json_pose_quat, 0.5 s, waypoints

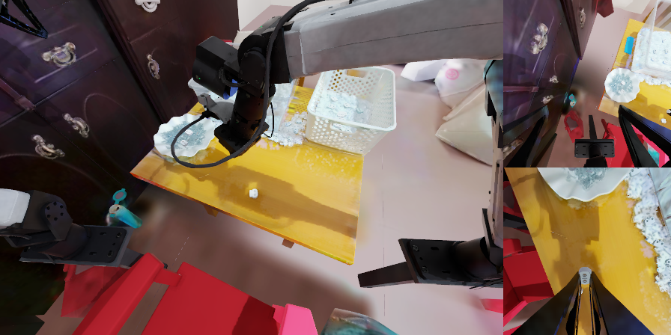R 206 65 89, 12 29 -95, 80 -60 -8, 15. L 280 445 318, 50 2 -87, 0 -100 -2, 98. Camera -83 0 424, 59 6 -81, 5 -100 -3
{"right": {"position": [0.206, 0.065, 0.089], "rotation": [0.105, -0.886, -0.436, -0.122], "gripper": 0.015}, "left": {"position": [0.280, 0.445, 0.318], "rotation": [0.009, -0.966, 0.000, -0.258], "gripper": 0.098}}

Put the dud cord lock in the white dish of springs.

{"right": {"position": [0.259, 0.134, 0.100], "rotation": [0.154, -0.843, -0.465, -0.223], "gripper": 0.010}}
